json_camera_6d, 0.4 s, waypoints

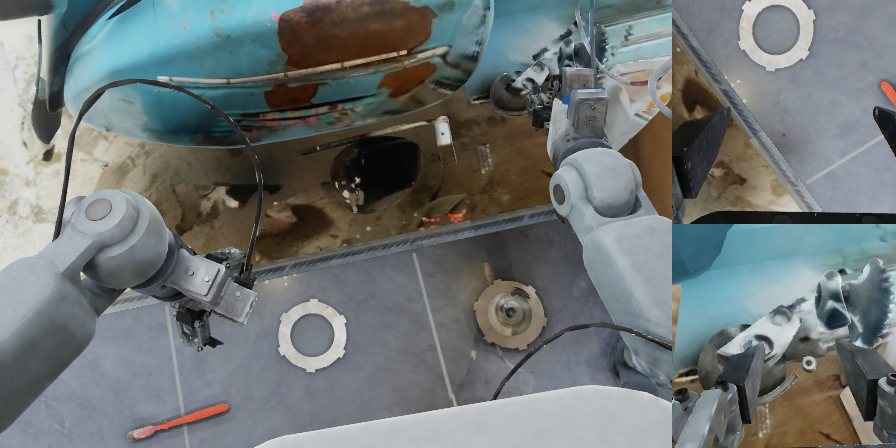R 331 -210 1165, 7 -56 83, 100 -1 -9, 48. L -135 116 1022, 28 34 90, -39 89 -22, 89. Camera 1191, 0 -31 -95
{"right": {"position": [0.331, -0.210, 1.165], "rotation": [-0.056, -0.828, -0.558, 0.996, -0.009, -0.087], "gripper": 0.048}, "left": {"position": [-0.135, 0.116, 1.022], "rotation": [0.877, 0.288, -0.384, -0.390, 0.894, -0.221], "gripper": 0.089}}

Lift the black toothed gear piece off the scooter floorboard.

{"right": {"position": [0.349, -0.225, 1.166], "rotation": [-0.050, -0.827, -0.560, 0.997, -0.004, -0.083], "gripper": 0.049}, "left": {"position": [-0.135, 0.116, 1.022], "rotation": [0.877, 0.288, -0.384, -0.390, 0.894, -0.221], "gripper": 0.090}}
